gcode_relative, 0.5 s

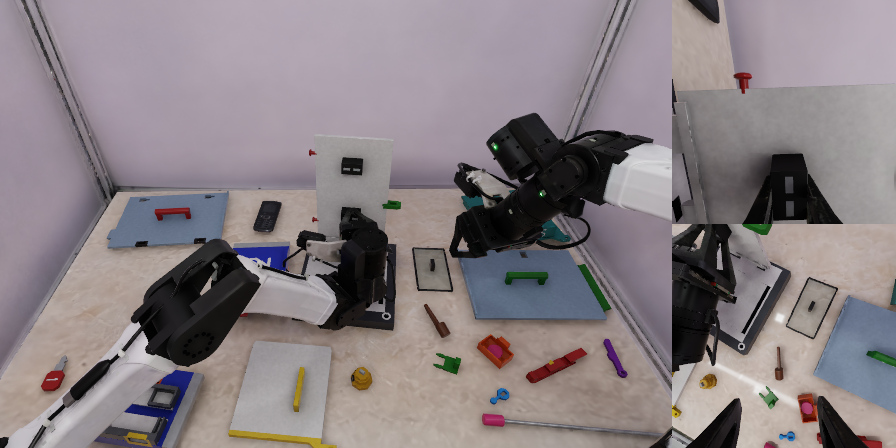R 322 -211 192, 37 29 -88, 38 -91 -14, 59. L 482 -29 122, 99 11 1, -1 0 100, 24. Camera -174 19 664, 76 -2 -65, -2 -100 0

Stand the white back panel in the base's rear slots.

T1 G91 G1 X0.0 Y0.0 Z0.0 A0.0 B0.0 C0.0 S60.2
T2 G91 G1 X0.4 Y0.2 Z-6.2 A-0.1 B0.1 C0.1 S0.0
